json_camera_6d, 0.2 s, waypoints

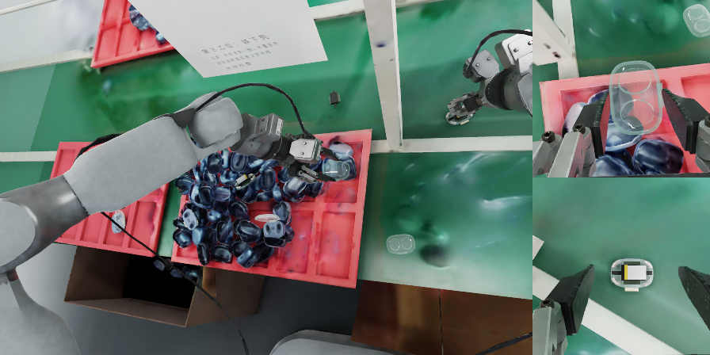R 427 -169 738, 16 -14 98, 86 -47 -21, 70. L 148 -18 764, 80 27 54, -20 96 -18, 43. Camera 861, -36 -27 -89
{"right": {"position": [0.427, -0.169, 0.738], "rotation": [-0.492, -0.869, -0.048, 0.857, -0.473, -0.205], "gripper": 0.070}, "left": {"position": [0.148, -0.018, 0.764], "rotation": [0.573, -0.037, -0.819, -0.198, 0.963, -0.182], "gripper": 0.043}}

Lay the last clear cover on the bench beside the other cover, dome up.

{"right": {"position": [0.427, -0.169, 0.738], "rotation": [-0.492, -0.869, -0.047, 0.857, -0.473, -0.205], "gripper": 0.070}, "left": {"position": [0.179, -0.005, 0.749], "rotation": [0.583, -0.022, -0.812, -0.213, 0.961, -0.179], "gripper": 0.030}}
